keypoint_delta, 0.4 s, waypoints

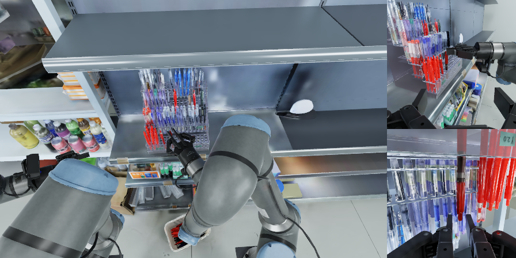R -97 679 517, -54 -4 84, -84 2 -54, 19. L -367 641 351, 87 18 46, 47 0 -88, 88. Camera 1525, -1 78 62, 100 1 0

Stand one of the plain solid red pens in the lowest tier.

R507494489503499502495499497 L500500500502500496498500504
